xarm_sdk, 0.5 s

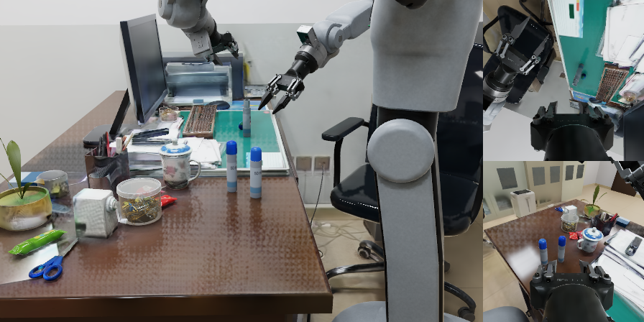R 352 9 190, 34 74 -57, 92 -38 6, 48. L 479 -30 305, 1 -85 -52, 91 22 -35, 46. Camera -62 1186 488, 36 -87 -34, -92 -38 -1
right.set_servo_cartesian([351.5, 9.0, 189.8, 174.4, -54.7, 72.2])
right.set_gripper_position(403)
left.set_servo_cartesian([479.2, -29.7, 304.6, -146.3, 51.2, 131.2])
left.set_gripper_position(382)

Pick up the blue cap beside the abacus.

right.set_servo_cartesian([387.8, -54.1, 196.5, 173.5, -51.2, 75.0])
left.set_servo_cartesian([483.8, -35.7, 297.3, -140.7, 49.3, 136.1])
left.set_gripper_position(387)
